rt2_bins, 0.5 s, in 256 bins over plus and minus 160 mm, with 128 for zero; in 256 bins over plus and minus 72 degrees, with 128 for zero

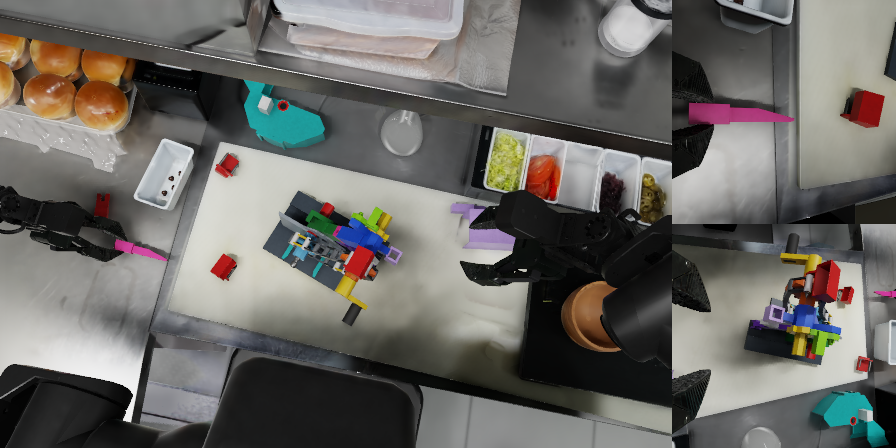R 365 -170 282, 5 52 -85, 100 -8 1, 55. L 267 460 42, 1 -49 -87, -100 0 -1, 20. Camera 153 -9 1110, 23 6 -97, 23 -97 0

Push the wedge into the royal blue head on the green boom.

0 128 128 128 128 128 128 103 129 125 130 127 128 127 237
